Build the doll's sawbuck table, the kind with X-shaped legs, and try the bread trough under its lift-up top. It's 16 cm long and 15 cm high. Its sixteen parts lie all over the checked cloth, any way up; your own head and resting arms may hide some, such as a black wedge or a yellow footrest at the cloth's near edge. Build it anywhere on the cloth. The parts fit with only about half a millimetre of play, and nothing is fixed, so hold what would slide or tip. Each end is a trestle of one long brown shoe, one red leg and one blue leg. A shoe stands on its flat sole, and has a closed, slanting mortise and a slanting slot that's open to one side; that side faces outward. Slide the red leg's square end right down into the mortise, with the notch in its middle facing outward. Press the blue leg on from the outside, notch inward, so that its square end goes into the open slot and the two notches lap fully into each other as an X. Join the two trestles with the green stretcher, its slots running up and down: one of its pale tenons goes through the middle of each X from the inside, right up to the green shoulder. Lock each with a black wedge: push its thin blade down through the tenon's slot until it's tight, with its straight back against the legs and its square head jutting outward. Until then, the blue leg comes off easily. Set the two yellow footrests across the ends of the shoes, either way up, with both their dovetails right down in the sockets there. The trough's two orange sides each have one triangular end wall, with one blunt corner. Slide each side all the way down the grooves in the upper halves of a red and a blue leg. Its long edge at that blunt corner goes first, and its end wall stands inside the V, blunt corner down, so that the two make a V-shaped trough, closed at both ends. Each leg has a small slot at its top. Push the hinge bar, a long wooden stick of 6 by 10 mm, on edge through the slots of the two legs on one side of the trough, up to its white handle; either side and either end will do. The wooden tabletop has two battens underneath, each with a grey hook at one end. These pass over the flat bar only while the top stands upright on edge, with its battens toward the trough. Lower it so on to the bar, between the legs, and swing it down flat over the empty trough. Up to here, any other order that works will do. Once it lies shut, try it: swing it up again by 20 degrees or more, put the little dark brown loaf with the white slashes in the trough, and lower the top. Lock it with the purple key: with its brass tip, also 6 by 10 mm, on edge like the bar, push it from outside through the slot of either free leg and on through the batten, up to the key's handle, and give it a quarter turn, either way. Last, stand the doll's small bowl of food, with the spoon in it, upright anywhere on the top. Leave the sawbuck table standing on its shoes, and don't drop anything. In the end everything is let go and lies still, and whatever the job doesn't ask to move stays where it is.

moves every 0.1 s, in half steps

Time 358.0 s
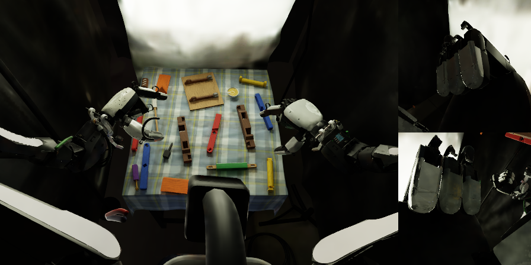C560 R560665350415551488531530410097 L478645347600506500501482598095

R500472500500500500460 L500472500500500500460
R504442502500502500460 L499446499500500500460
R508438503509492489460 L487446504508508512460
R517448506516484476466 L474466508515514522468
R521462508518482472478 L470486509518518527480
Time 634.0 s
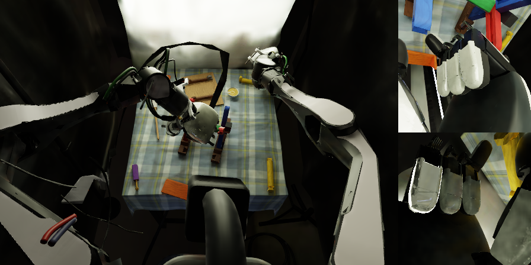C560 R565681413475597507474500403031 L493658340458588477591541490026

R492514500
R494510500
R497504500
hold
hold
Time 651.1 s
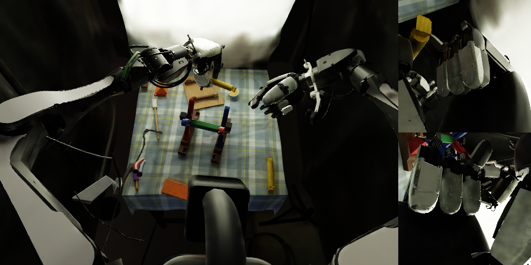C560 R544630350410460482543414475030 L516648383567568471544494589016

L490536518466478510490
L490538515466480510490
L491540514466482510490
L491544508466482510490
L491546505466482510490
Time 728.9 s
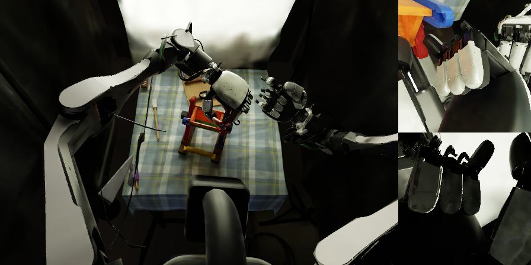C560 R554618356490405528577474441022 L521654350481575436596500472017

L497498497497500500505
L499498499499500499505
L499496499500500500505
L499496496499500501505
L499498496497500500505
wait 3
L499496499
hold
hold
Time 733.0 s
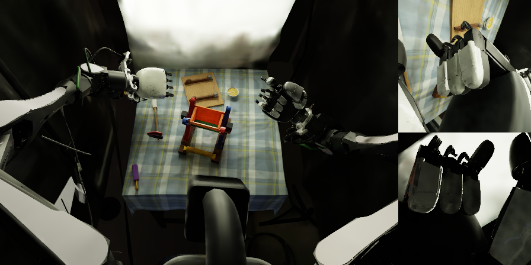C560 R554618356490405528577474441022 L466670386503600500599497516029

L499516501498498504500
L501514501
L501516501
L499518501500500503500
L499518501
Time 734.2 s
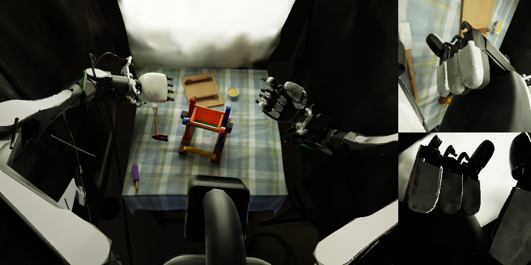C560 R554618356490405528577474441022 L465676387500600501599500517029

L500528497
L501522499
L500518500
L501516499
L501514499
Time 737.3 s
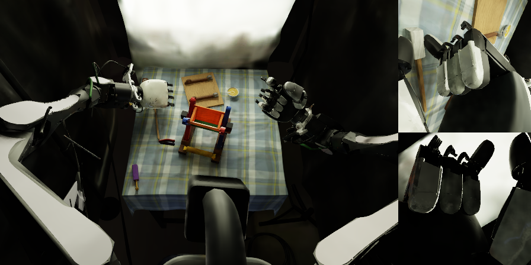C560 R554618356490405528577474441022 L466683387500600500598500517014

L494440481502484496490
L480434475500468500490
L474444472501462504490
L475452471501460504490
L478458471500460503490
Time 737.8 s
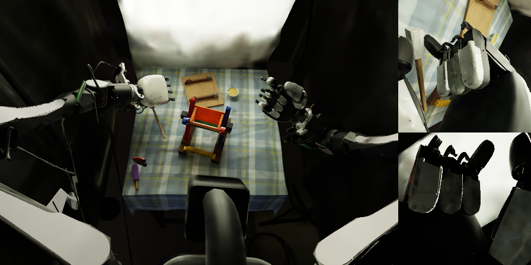C560 R554618356490405528577474441022 L464673381499600499592501539014

L481460471500460503490
L481464474501460501490
L482466475501462501490
L484470471500460500490
L482468473501460501490
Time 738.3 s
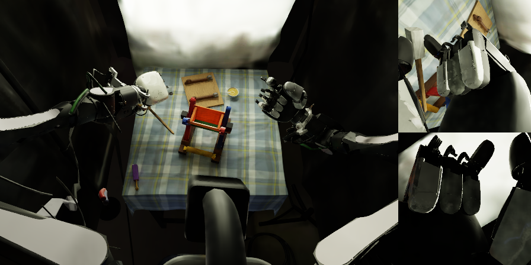C560 R554618356490405528577474441022 L461666373498600497572503569014

L484470471501460499490
L481468474504462502490
L485478487504478504490
L492488494500492500490
L496496498
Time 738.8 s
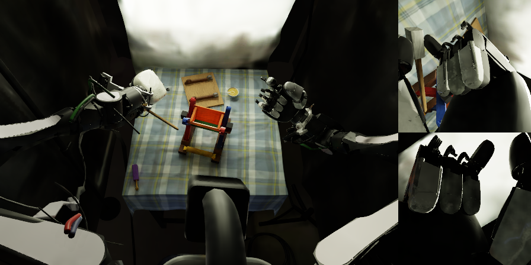C560 R554618356490405528577474441022 L459662369497600498557503582014

L494496500
L493494501
L493496501
L493496501
L493496501
L493496501
L493494501
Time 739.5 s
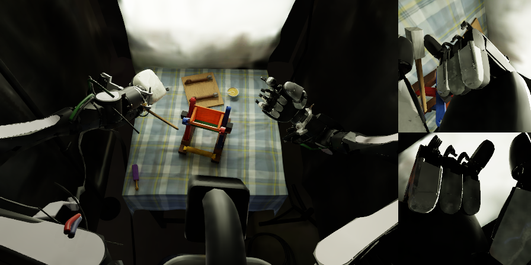C560 R554618356490405528577474441022 L459662369498600497557503582014

L494496500
hold
hold
hold
R500526492500500500519 L496492493501490499490
R499550484497500500519 L495486486501482499490
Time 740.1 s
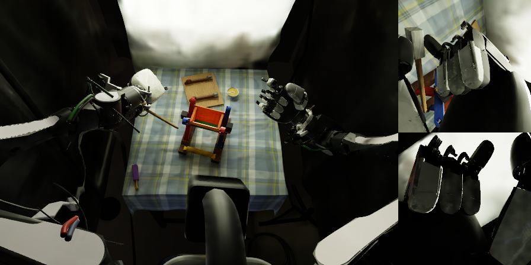C560 R555620355490404528577475441026 L458661368499600498553503585014

R489556480483494494513 L495484486501482501490
R481550480469488488509 L496488487501482501490
R482536481465486483507 L494482479501474499490
R486528485467486482505 L491474470503468497490
R489522488469488482505 L497474467503472497490
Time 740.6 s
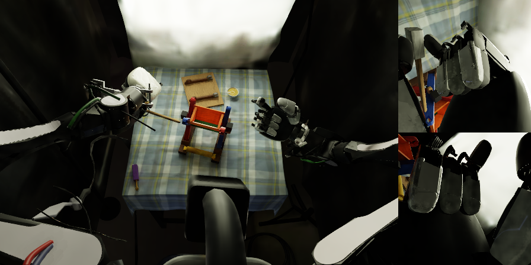C560 R550631351476416549579454459033 L457656364500600499534501594014

R489520488469490482505 L498476469501480499490
R486516488469488482500 L499486482501490499490
R485514490469488482500 L500496492
R488512493471488484500
R489510491471488484500
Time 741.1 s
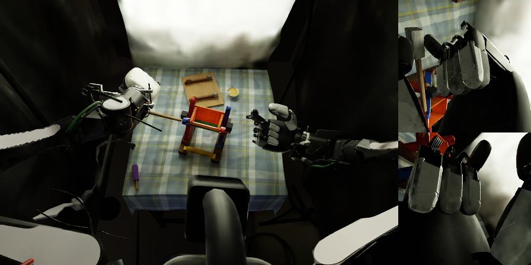C560 R546636348459438567574435485033 L457654361501600500528499596014

R489510491472488482500
R488510493472490482500
R487510495474490484500
R488508493474488484500
R486508491474488484500
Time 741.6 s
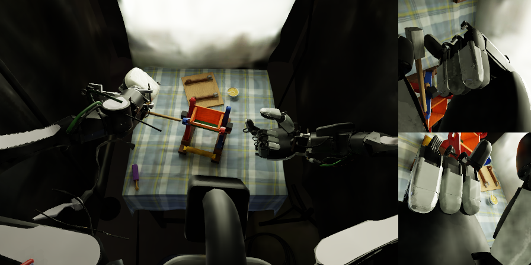C560 R543641345443466575564424514033 L457654360501600500528499596014

R486506494474488484500
R486506497475488485500
R487506498475488485500
R483506497474486486500
R480508497475486488500
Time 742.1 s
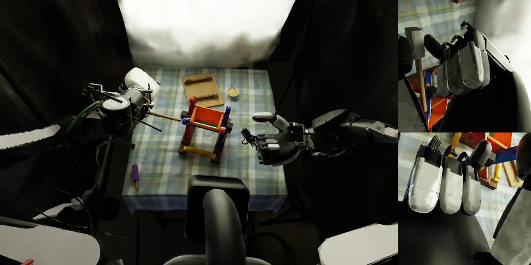C560 R539646343432497573548423542033 L457654360501600500528499596014

R479508495473486489500
R476510492472486488500
R475512494472484488500
R472512493471484489500
R472512493473486489500
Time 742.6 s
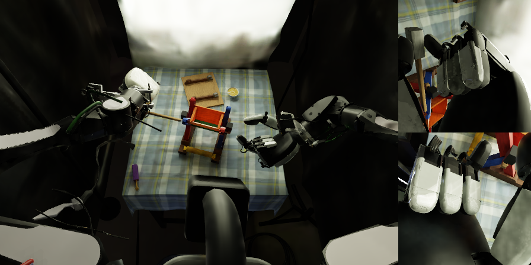C560 R535651341427526563533433566033 L457654360501600500528499596014

R473510495479488492500
R477510496483490494500
R484508498489494497500
R484506498493496498500
R486508500492496497500
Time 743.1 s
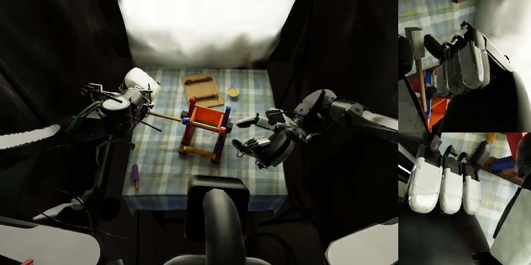C560 R532653340425536555526439575034 L457654360501600500528499596014

R484508501493496496500
R484508504494496497500
R487504501
R493502501
hold
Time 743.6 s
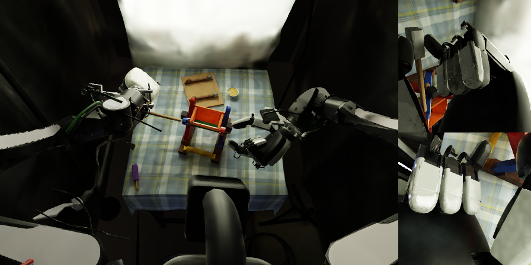C560 R529654340424540552523442578034 L457654360501600500528499596014

hold
hold
R490506510
R481512515
R477512516
R478510512
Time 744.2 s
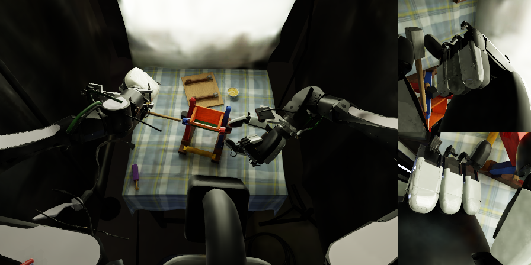C560 R527656342424540552523442578034 L457654360501600500528499596014

R483508511
R484508509
R486508508
R486508508
R487508509
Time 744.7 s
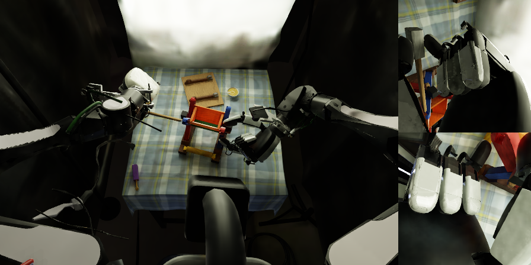C560 R524658344424540551523442579034 L457654360501600500528499596014

R491504508
R496502504
hold
hold
hold
R499500501500500500465
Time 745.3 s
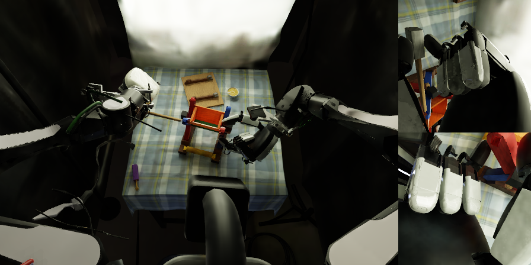C560 R523658345424540551523442578028 L457654360501600500528499596014

R499500501500500500465
R500500500500500500479
R500500500500500500485
R500500500500500500485
R500500500500500500485
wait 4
L506498500500502503490
L511494500497504506490
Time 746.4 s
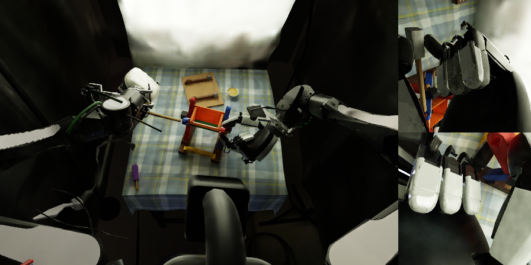C560 R523658345424540551523442578019 L456653360499600500528500596014

L517496498
L523498498
L520500498
L519500496
L521500496
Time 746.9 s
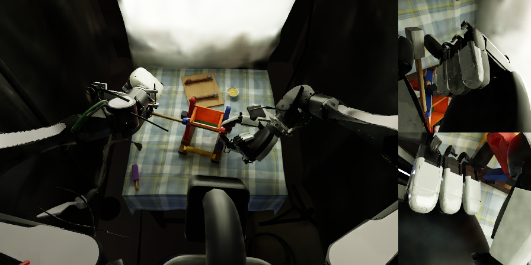C560 R523658345424540551523442578019 L459653360498600499529501596014

L521500496
L521502496
L523502495
L516502496
L510500499
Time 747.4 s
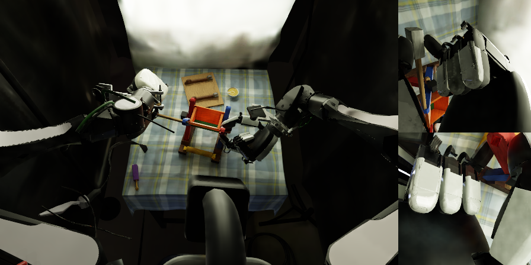C560 R523658345424540551523442578019 L462653359498600499529502596014

L506500500
L504500499
L506500500
L506500500
L503500500
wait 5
L511500498
L520500495
L527500494
L530500494
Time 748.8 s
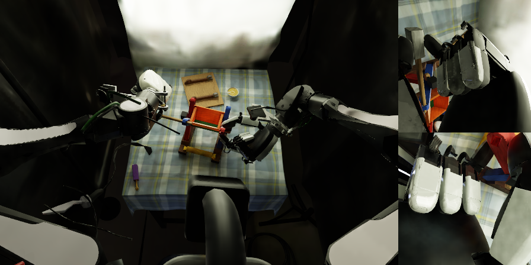C560 R523658345424540551523442578019 L465653358498600499529502596014

L527498494
L527498494
L524500494
L523500495
L519500496
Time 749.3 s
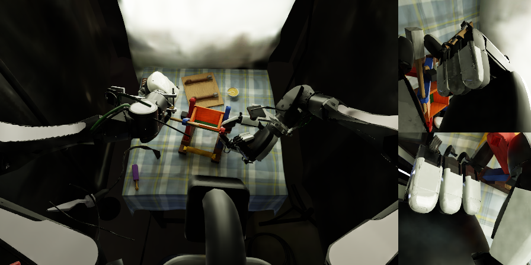C560 R523658345424540551523442578019 L470653357498600499529502596014

L519500496
L519498496
L519498496
L514500498
L509500497
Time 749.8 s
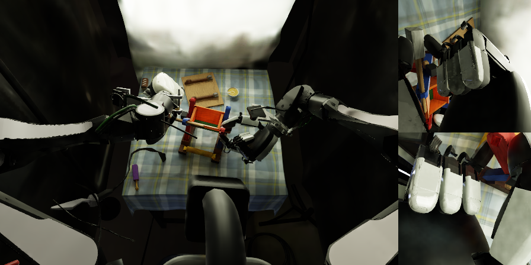C560 R523658345424540551523442578019 L473653356498600499529502596014

hold
hold
hold
L510500499
L519500496
L526500495
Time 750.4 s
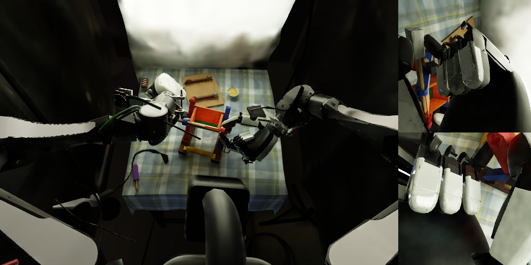C560 R523658345424540551523442578019 L475653355498600499529502596014

L526500495
L524498497
L520500498
L516500499
L516500499
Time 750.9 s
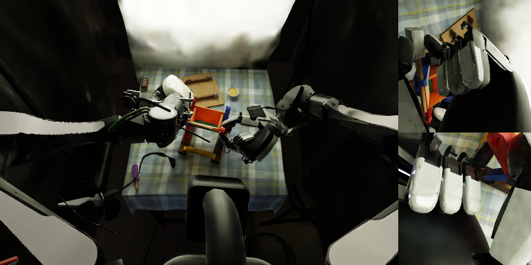C560 R523658345424540551523442578019 L480654354498600499530502596014

L516500499
L517500498
L513500499
L506500500
hold
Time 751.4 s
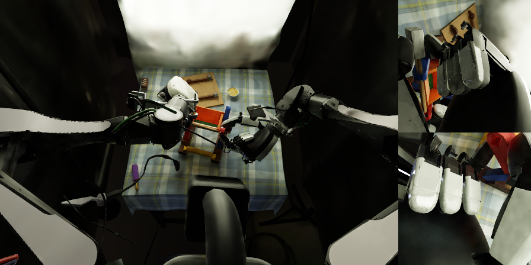C560 R523658345424540551523442578019 L483654353499600499530502595014

hold
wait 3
L501498501503498503490
L506496500503500506490
L510498499
L514500498
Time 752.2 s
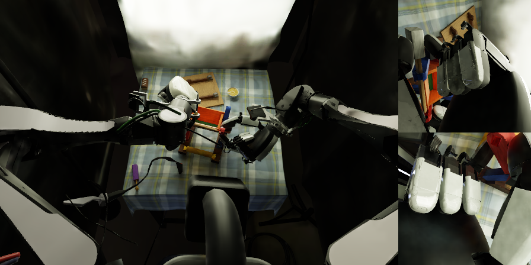C560 R523658345424540551523442578019 L483653353496600500529502596014

L514500498
L514500498
L514500498
L516500496
L517500498
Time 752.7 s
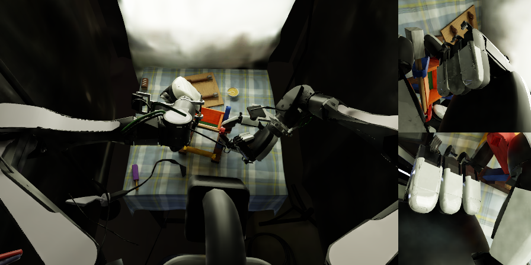C560 R523658345424540551523442578019 L485653353495600500528502596014

L520500498
L519500496
L519500496
L517502498499504496490
L517500498499504496490
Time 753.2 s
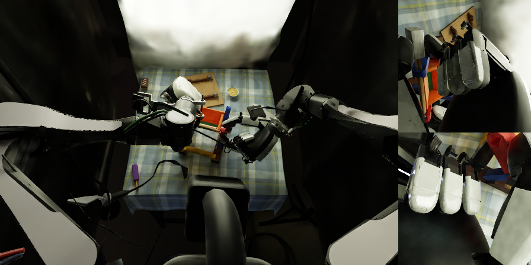C560 R523658345424540551523442578019 L485653353494600500527502596014

L517500498499504496490
L517500498499504496490
L517500498500504494490
L517500498500504494490
L517500498502504496490
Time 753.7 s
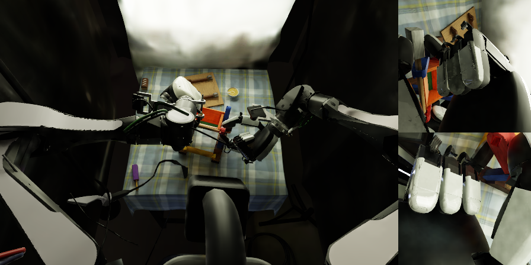C560 R523658345424540551523442578019 L485653353494600500526502596014

L516500499500504497490
L516500499500506497490
L516502499499506496490
L516502499499506496490
L510502499500504497490
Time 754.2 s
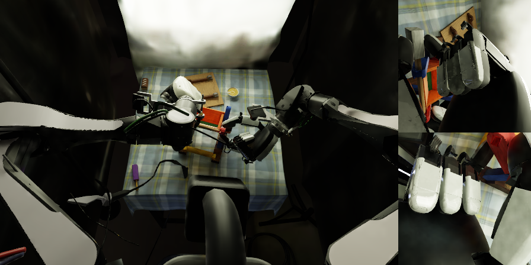C560 R523658345424540551523442578019 L485653353494600500526502596014

L503504497499502499490
L501504499
L500502500
L497502500500500500490
L499502499499504499490
L499502499499506496490
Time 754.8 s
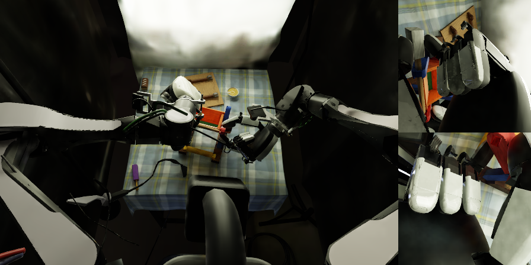C560 R523658345424540551523442579019 L485653353495600500528502596014

L499502499499506496490
hold
hold
hold
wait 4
L500500500500496497490
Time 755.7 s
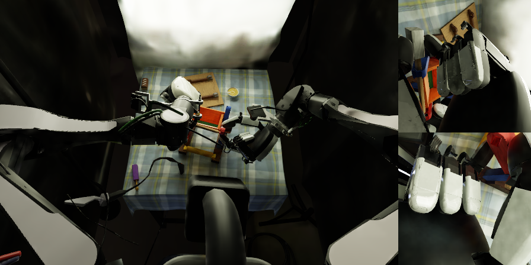C560 R523658345424540551523442579019 L485653353496600499530502596014

L499500501499492493490
L501500501499496496490
L507500502
L511500500
L510498499
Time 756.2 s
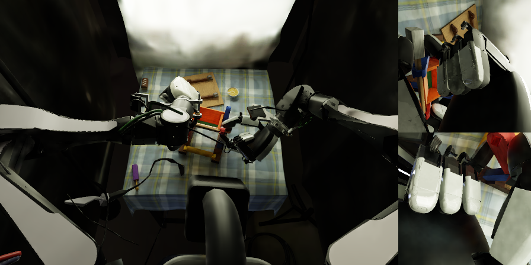C560 R523658345424540551523442578019 L485654352498600499527502596014

L513500499
L511500500
L510500499
L507500499
L506500500
